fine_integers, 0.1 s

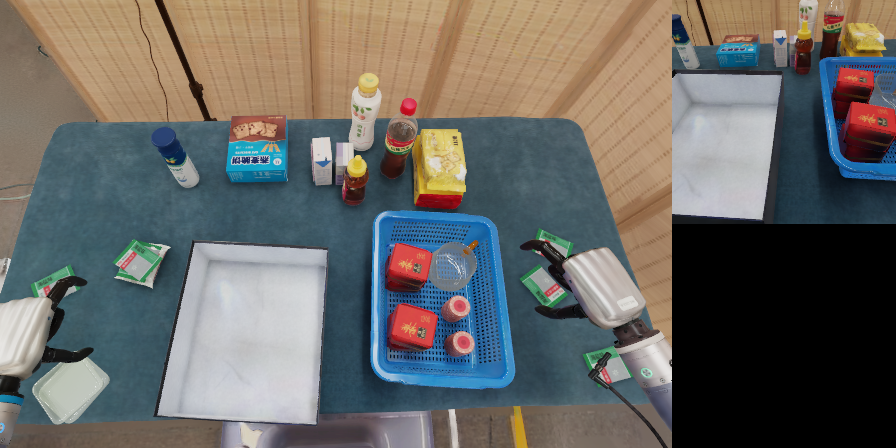R 341 -373 231, 29 59 -75, 85 20 49, 96, tips -26 69 134, -35 150 134, -34 80 85, -48 80 71, -62 79 58. L 371 352 195, 35 -33 -88, 93 0 37, 96, tips -5 68 139, 7 151 141, 19 78 94, 34 77 79, 51 79 68. Camera 199 -22 831, 41 -7 -91, -12 -99 2
34089,-37342,23054,-16127,-23525,-10652,9553,-2582,6933,13436,-3456,14963,13435,-3446,8021,8526,-4826,8007,7103,-6153,7925,5758,37072,35235,19507,19251,18096,363,9588,-516,6781,13917,670,15087,14085,1916,7807,9438,3415,7722,7890,5088,7888,6838

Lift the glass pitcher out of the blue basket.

35568,-36646,22637,-15693,-23392,-9733,9230,-2582,6931,13437,-3456,14964,13435,-3446,8021,8526,-4826,8007,7103,-6153,7925,5757,38593,31987,19880,19733,18240,-90,9244,-516,6778,13918,669,15090,14084,1916,7807,9438,3415,7722,7890,5088,7887,6838
